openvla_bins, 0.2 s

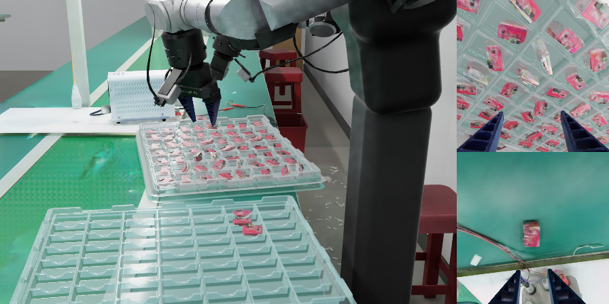R -71 -169 1793, -31 89 35, -15 31 -94, 27. L -61 -74 1339, 16 85 50, -79 -19 58, 57. Camera 464, 0 -95 -32

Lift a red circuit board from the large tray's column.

129 129 128 128 128 128 64 128 128 128 128 128 128 144
